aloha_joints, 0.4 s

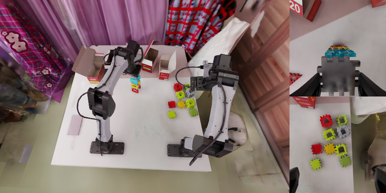R joints -12 78 98 -84 -5 -11, 278 -272 294, 44 1 -90, 2 -100 0, 98. L joints -19 113 116 -76 1 0, 409 86 199, 27 -11 -96, -34 -94 1, 50. Camera -140 3 944, 47 1 -88, 4 -100 0
[-0.335, 1.972, 2.025, -1.332, 0.017, 0.007, 0.51, -0.206, 1.362, 1.703, -1.462, -0.093, -0.200, 1.00]

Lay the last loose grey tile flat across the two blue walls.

[-0.336, 1.985, 2.026, -1.333, 0.010, 0.004, 0.47, -0.206, 1.362, 1.703, -1.462, -0.093, -0.200, 1.00]
